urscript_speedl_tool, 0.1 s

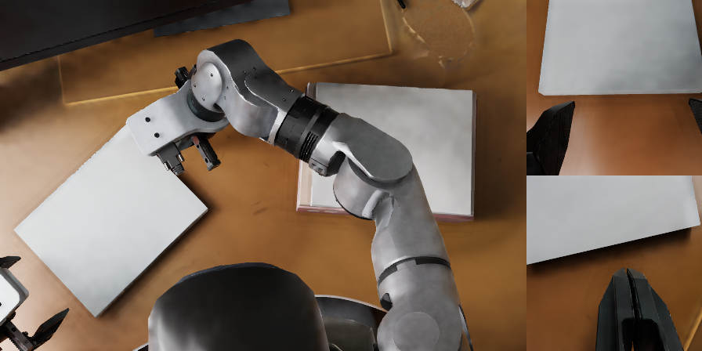R -103 927 186, -40 88 -27, -52 2 86, 0. L -264 921 15, 48 73 48, 70 0 -71, 81. Camera 965, 0 99 16, 100 0 0

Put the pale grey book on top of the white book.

speedl(in_tool([-0.007, 0.004, -0.006, -0.01, -0.01, 0.02]), a=5) # right
rq_move(255) # right
speedl(in_tool([0.000, 0.000, 0.000, 0.00, 0.00, 0.00]), a=5) # left
rq_move(0) # left
